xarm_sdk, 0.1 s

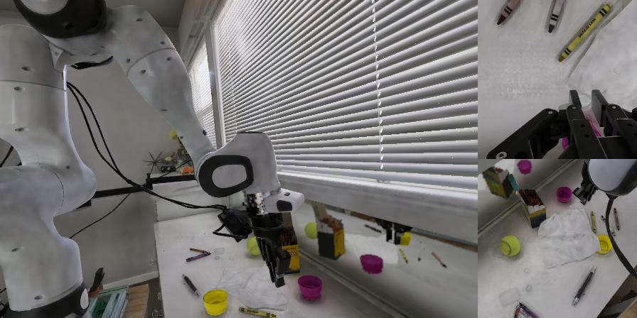R 462 -25 74, 10 0 -100, -6 100 -1, 19. Camera 266 -526 389, 25 97 -5, 96 -26 -9
arm.set_servo_cartesian([462.4, -24.8, 74.2, -179.7, 5.6, -176.7])
arm.set_gripper_position(187)

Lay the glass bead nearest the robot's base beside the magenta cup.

arm.set_servo_cartesian([500.0, -41.4, 57.2, -180.3, 5.2, -174.7])
arm.set_gripper_position(4)
